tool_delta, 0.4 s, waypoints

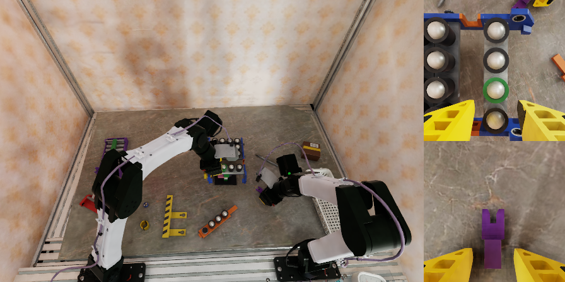R 230 819 392, -28 92 27, 70 1 71, 37. L 38 706 451, 45 89 6, 2 6 -100, 41. Camera 833, 1 78 62, 100 -2 0

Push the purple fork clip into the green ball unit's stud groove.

R500500500500500500501 L509502471502503500501
